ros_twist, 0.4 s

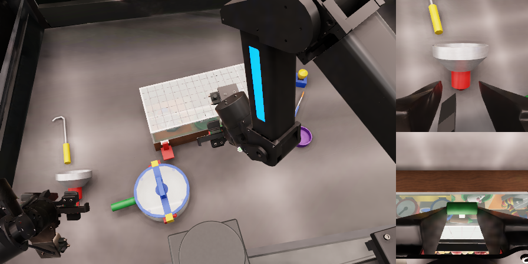R 363 -113 92, 64 4 -76, -5 100 1, 38. L 290 283 62, 55 -20 -81, -23 -97 9, 48. Camera 32 38 713, 47 -11 -88, -24 -97 0

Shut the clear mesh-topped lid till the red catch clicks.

right_twist: {linear: {x: -0.005, y: 0.000, z: -0.017}, angular: {x: 0.00, y: -0.01, z: 0.00}}
right_gripper: {position: 0.000}
left_twist: {linear: {x: 0.000, y: 0.000, z: 0.000}, angular: {x: 0.00, y: 0.00, z: 0.00}}
left_gripper: {position: 0.048}
